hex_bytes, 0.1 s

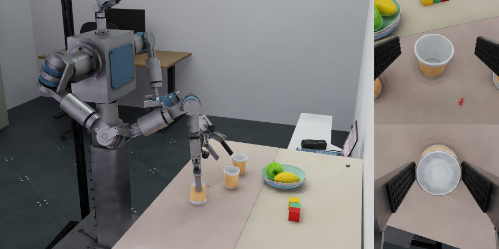R 45 837 1588, 8 100 0, 3 0 -100, 55. L 160 775 1729, 55 58 -60, -69 -9 -72, 85. Camera 906, 0 34 94, 100 0 0

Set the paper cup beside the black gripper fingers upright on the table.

7FF8047C98008008007048488297A17867B9658133
